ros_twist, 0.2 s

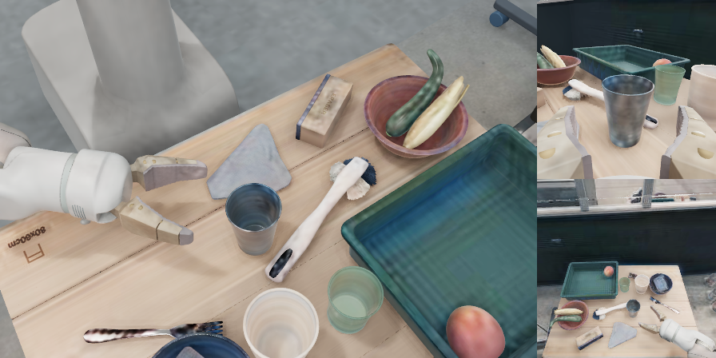R 458 -113 95, 64 76 -11, 76 -64 5, 108. Camera 813 -235 707, -45 31 -84, 56 83 0

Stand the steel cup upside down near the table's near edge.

twist: {linear: {x: 0.014, y: 0.007, z: -0.043}, angular: {x: 0.29, y: 0.03, z: 0.04}}
gripper: {position: 0.111}
